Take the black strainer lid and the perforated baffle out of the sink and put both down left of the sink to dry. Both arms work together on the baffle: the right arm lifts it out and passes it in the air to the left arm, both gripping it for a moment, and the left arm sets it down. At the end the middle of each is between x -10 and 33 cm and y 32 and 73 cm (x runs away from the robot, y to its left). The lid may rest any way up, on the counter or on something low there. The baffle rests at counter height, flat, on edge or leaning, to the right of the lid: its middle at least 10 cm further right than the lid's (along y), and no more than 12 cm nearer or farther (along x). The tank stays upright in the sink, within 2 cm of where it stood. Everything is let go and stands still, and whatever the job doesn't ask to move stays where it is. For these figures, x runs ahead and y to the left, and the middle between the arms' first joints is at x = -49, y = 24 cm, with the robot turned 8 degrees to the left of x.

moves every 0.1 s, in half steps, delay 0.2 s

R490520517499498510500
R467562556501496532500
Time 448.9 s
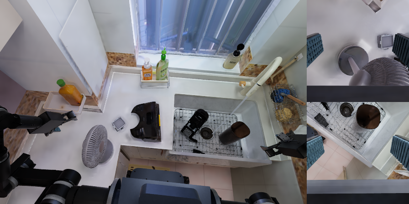C563 R642696291503595530583481552087 L396695314504595530582479553086

R461592576503500546500
R476576559502504538500
R492534525500504516500
R497506506
R496498502
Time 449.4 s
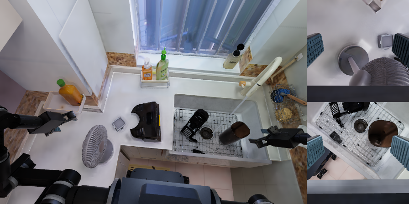C563 R636710303478592531585502553086 L396695314504595530582479553086

R498498502
hold
R496498502
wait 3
R499502508500498502500
R493510533502494502500
R486524566502490504500
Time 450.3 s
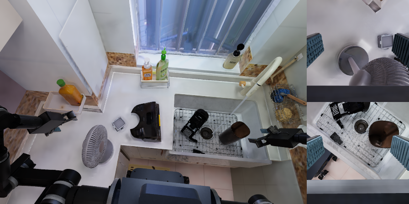C563 R636711304477592531585503552086 L396695314504595530582479553086

R478542597505486506500
R468564620505482506500
R461588633507482507500
R451614638507482507500
R445640636507484507500
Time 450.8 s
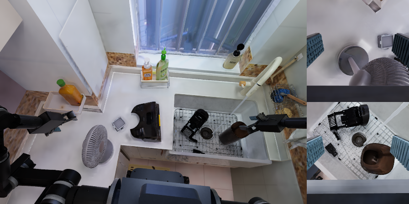C563 R631721327470589533578504562086 L396695314504595530582479553086

R440662625507486507500
R438676605507490507500
R440680582507494505500
R446670560506496501500
R453648537504496502500
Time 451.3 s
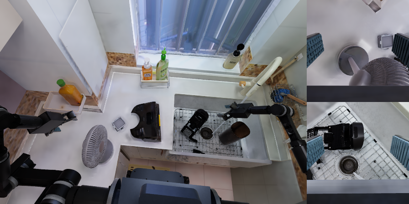C563 R618760361461585536570502571086 L396695314504595530582479553086

R462614520
R477568508500500500500
R490526503
R498506500
hold
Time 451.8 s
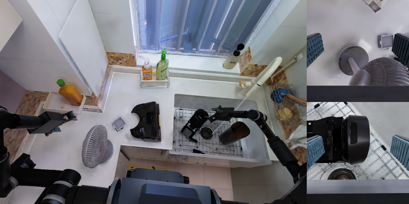C563 R609788368459583538569501573086 L396695314504595530582479553086

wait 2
R494510505502498500487
R489520507502498500487
R484526506500500502490
R485524508
R487522507
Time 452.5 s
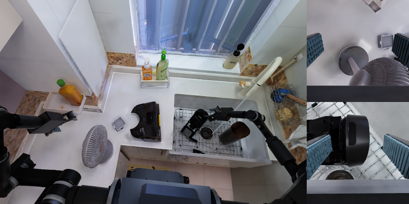C563 R608791369459583538568499573070 L396695314504595530582479553086

R486520505
R486520505
R488518505500498500500
R490516505
R490512505
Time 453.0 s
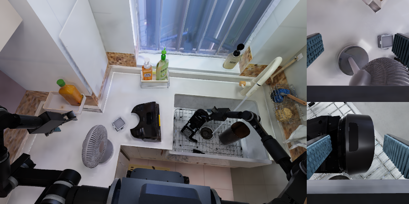C563 R605797371459583538568500573071 L396695314504595530582479553086

R494508503
R498504500500498500460
R500500500500500500460
R498500500500500500460
R500500500500500500460
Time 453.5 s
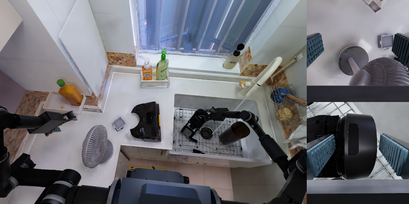C563 R604799372459583538567499574058 L396695314504595530582479553086

R500500500500500500460
R500500500500500500460
R500488500
R500476500
R502474498
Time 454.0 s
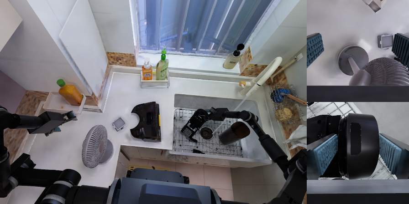C563 R603799372459583538567500574055 L396695314504595530582479553086

R504470502
R502476500
R502488502
hold
hold
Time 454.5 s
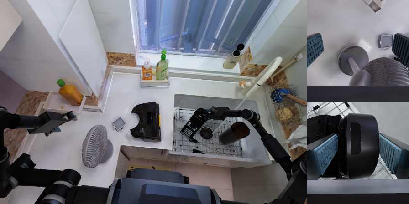C563 R603793371458583537567500575055 L396695314504595530582479553086

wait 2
R496450502499506508490
R488346497497516526490
R480270484494522539490
R484306480495518533490
R495410488499506514490
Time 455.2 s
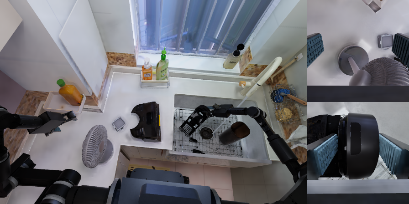C563 R601772370451578539572511569055 L396695314504595530582479553086

R502482498
hold
hold
hold
hold
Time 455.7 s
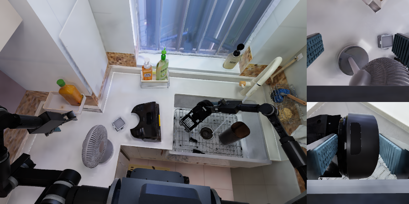C563 R600754369445573541574519565055 L396695314504595530582479553086

R479482508504500500490
R418430528515500505490
R339362540527498511490
R272302529538492518490
R229262487543486526490
R337354476526490518490
R337354442524488518490
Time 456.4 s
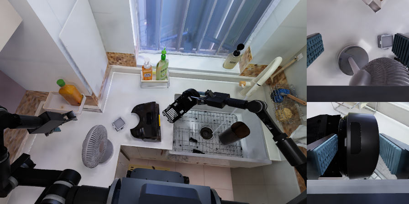C563 R562722375437557553571513570055 L396695314504595530582479553086

R280306389531482529490
R342368407522484518490
R380398403516484517490
R369388378516482520490
R397418392512484515490
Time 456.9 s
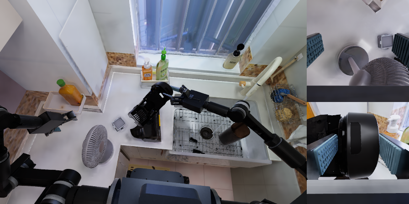C563 R517683356422531554559509580055 L396695314504595530582479553086

R464470457507492505490
R493494493
hold
hold
hold
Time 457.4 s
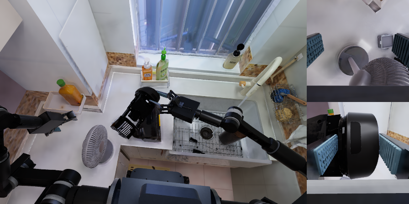C563 R501670340415521548551508586055 L396695314504595530582479553086

hold
L510498503500506498500
L541492512501520494500
L583484522503538488500
L621474526504552480500
L649462521505560471500
L666448514507564465500
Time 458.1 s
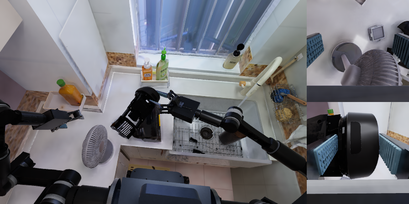C563 R501670340415521549551508586055 L409692317517594530590473535086

L672434507508562461500
L667422499510556459500
L648416495510546459500
L622420496508536463500
L590434497505526471500
